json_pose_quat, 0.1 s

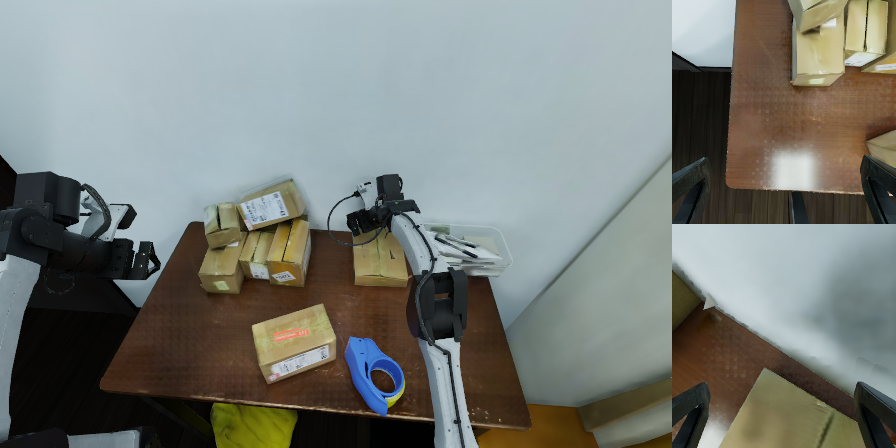R 630 -116 113, 59 37 -72, 54 -84 1, 97. L 281 346 304, 48 2 -88, 5 -100 0, 98. Camera -51 -66 791, 69 3 -72, 6 -100 1
{"right": {"position": [0.630, -0.116, 0.113], "rotation": [0.102, -0.888, -0.263, -0.363], "gripper": 0.097}, "left": {"position": [0.281, 0.346, 0.304], "rotation": [0.007, -0.968, -0.022, -0.249], "gripper": 0.098}}

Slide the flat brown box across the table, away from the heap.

{"right": {"position": [0.630, -0.116, 0.105], "rotation": [0.110, -0.883, -0.276, -0.363]}}
